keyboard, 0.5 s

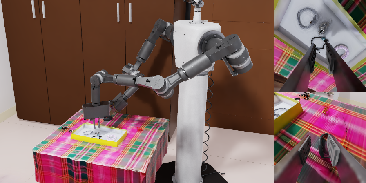R -182 827 1865, -71 69 -14, -20 0 98, 31. L -228 799 1627, -3 99 13, 94 -1 33, 19. Camera 878, 0 34 94, 100 0 0

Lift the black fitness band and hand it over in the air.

R> a6 f24 L> x1
